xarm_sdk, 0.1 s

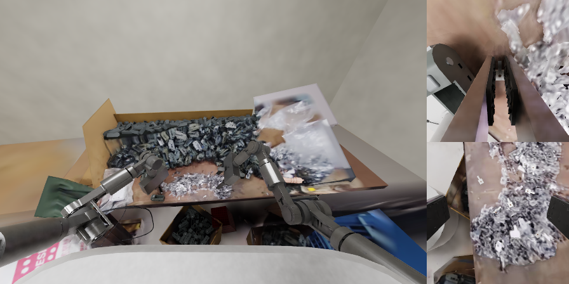R 586 -31 126, 2 49 -87, 100 -2 1, 94. L 571 341 22, 0 0 -100, 87 -50 0, 7. Base. Camera 58 1 858, 77 0 -64, 1 -100 1
right.set_servo_cartesian([586.2, -30.7, 126.1, 179.4, -29.6, 89.2])
right.set_gripper_position(849)
left.set_servo_cartesian([571.4, 340.8, 21.6, 179.8, 0.0, 60.1])
left.set_gripper_position(65)
base.move(0.0, 0.0, 0.0)

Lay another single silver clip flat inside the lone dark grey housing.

right.set_servo_cartesian([586.4, -30.9, 126.0, 179.3, -29.6, 89.2])
left.set_servo_cartesian([571.6, 340.7, 32.8, 179.8, 0.0, 60.1])
left.set_gripper_position(0)
